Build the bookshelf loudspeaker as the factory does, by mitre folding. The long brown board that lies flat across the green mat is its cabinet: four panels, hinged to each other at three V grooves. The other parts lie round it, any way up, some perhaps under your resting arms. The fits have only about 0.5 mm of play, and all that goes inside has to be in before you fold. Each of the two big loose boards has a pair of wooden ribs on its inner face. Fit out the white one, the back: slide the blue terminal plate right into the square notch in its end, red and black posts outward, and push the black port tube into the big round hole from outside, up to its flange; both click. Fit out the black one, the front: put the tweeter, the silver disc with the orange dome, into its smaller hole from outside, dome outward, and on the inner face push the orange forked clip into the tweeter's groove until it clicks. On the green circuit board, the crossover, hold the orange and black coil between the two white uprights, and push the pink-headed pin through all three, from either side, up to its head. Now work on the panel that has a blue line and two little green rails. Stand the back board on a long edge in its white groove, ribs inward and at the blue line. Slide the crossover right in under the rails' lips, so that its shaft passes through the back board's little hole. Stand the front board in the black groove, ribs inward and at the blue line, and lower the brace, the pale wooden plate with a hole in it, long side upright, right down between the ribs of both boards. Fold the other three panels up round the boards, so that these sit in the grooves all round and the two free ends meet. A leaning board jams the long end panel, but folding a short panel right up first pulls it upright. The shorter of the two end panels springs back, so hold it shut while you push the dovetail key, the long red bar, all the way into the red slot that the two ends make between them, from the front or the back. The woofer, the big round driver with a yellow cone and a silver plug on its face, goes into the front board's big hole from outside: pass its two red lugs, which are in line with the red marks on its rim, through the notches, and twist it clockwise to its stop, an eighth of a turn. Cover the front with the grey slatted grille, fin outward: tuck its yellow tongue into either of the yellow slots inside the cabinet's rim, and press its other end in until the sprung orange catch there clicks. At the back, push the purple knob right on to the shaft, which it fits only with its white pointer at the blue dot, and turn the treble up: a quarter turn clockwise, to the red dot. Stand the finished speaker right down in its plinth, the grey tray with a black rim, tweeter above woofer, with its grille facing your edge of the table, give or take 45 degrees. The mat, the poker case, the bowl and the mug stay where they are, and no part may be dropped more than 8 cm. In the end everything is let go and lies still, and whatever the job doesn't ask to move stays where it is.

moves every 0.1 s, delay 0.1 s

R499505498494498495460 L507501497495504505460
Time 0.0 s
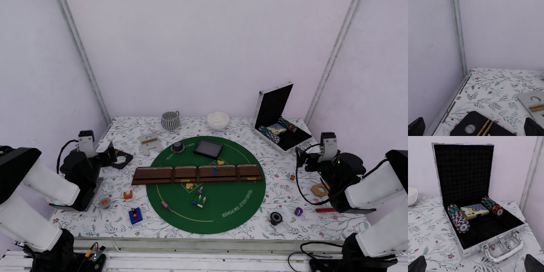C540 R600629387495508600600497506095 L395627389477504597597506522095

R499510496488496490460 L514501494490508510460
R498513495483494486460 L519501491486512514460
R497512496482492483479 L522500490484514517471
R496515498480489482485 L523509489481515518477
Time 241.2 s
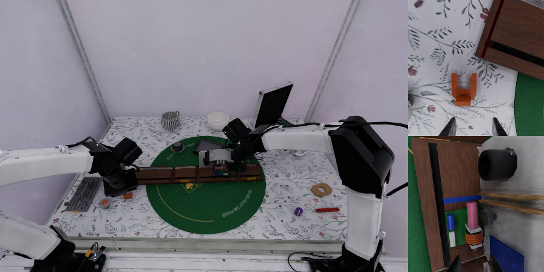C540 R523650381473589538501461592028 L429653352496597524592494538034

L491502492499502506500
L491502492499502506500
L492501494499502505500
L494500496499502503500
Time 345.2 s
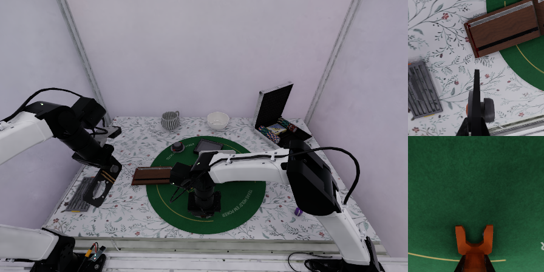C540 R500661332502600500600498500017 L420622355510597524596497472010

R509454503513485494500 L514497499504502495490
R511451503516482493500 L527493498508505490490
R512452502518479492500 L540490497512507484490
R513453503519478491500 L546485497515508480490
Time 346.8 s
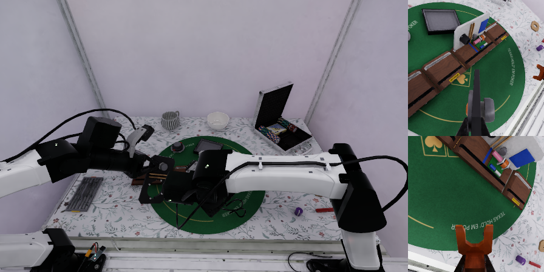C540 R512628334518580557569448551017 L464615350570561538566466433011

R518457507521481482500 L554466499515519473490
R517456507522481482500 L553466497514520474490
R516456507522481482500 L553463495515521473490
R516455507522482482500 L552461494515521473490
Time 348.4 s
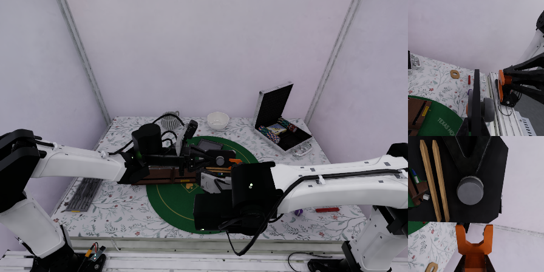C540 R525600338509532594502405532017 L507604347600505497499469405011

R496484510509497500500 L502476497506503492490
R497483512509498501500 L502478498505503493490
R498483510508499501500 L502478498505502493490
R499484508508500502500 L501481498505502495490
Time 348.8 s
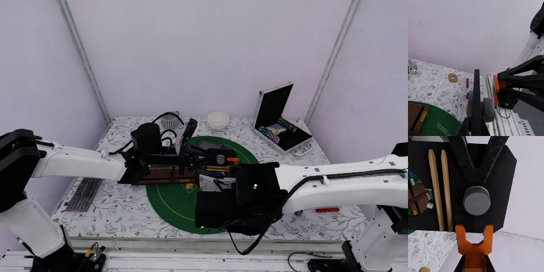C540 R523599339506529596497404529017 L508601346600501495496472404011

R500485505507501502500 L501488499503501496490
R500485504507501503500 L500495499
R501486504506501503500
R501486504506501503500
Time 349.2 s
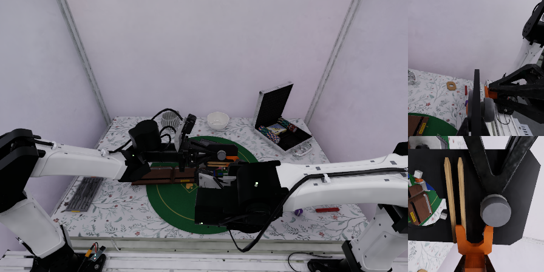C540 R523599340506528596497404528017 L508597346600498494494475403011

R501487503505501502500 L500502500
R501489503504501502500 L500502501
R500492502503500503500 L500502501
R500494501501500503500 L500502501
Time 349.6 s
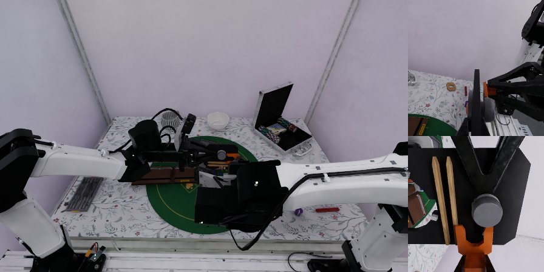C540 R523597340507524597497403524017 L508597346600497494494475403011

R500496500 L500502501
R500498499 L500502501
L500502501
L500502500
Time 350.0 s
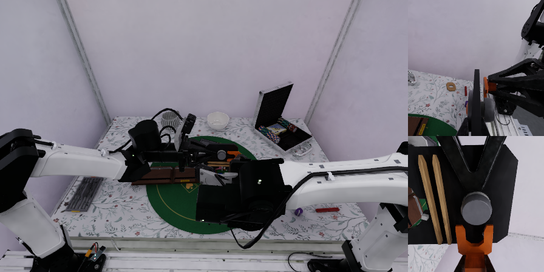C540 R523595341506523597499403523017 L508597346600497494494475403011

L500502500
L500502500
L500502500
L500502500
R499502500 L500502500
R499502500
R499502500
R499502500
hold
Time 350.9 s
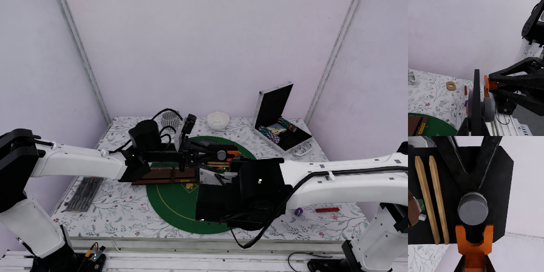C540 R523595341506523597499403523017 L508597346600498494494474404011

hold
hold
R501502501499503499500
R502502502499506498500
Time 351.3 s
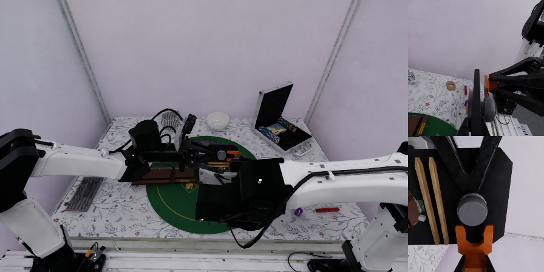C540 R523595341506523597500403523017 L508598346600498494494474404011

R500503503499506498500
R499508503499504496500
R500509502499502497500
R500507501
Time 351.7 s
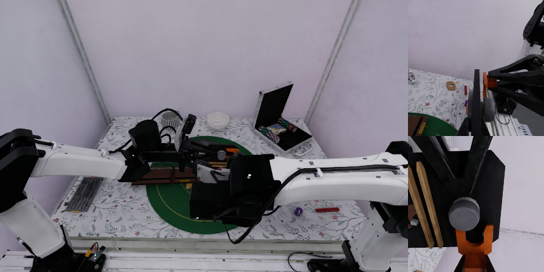C540 R522594341510523597501403523017 L508598346600498494494474404011

R500507500
R500507500
R500507500
R500507500
R500506500
R500506500
R500504500
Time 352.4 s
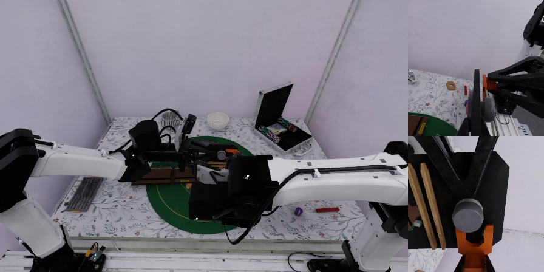C540 R522595341510523597500403524017 L508598346600498494494474404011

hold
hold
hold
hold
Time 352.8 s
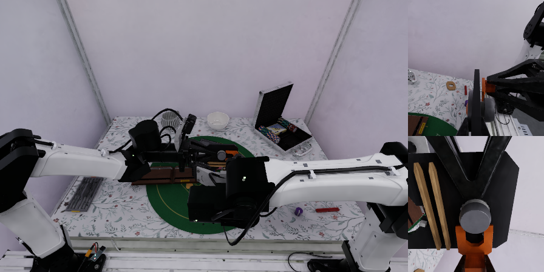C540 R522596341511524597499403524017 L508598346600498494494474404011

hold
R500499502
R499499503501501500500
R497500503
R494500503
R494500501
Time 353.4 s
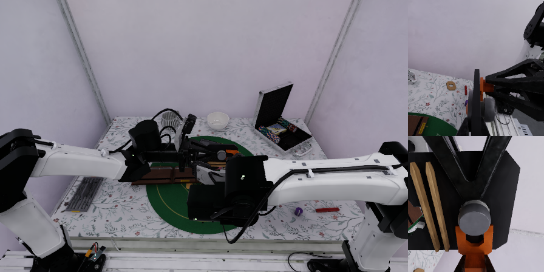C540 R522596342512524596499403524017 L508598346600498494494474404011

R495499501
R495498500
R494498499
R493499499
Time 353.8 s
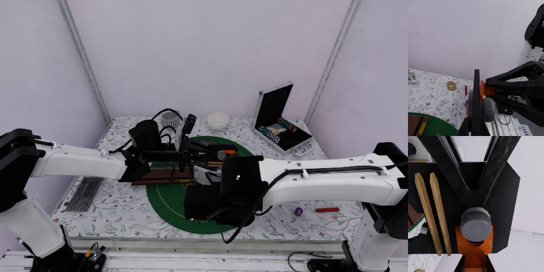C540 R520596342512524596499403524017 L508598346600498495494474404011

R492499498501499500500
R492499499501497500500
R491499499500496501500
R489499500501496501500
